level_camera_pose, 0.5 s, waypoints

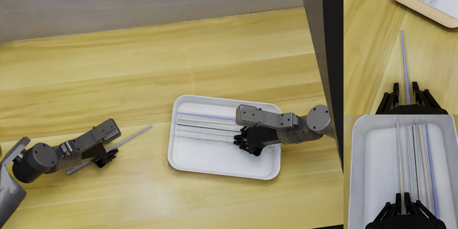R 167 1065 205, -63 78 1, 11 8 99, 6. L -156 1084 193, 50 82 29, 49 0 -87, 26. Camera 1100, 0 97 25, 100 0 0
R542766301437578501511508599006 L461771298550582529549500413026

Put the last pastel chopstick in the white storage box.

R542769301438578501511508599017 L462772298550582529550500413000
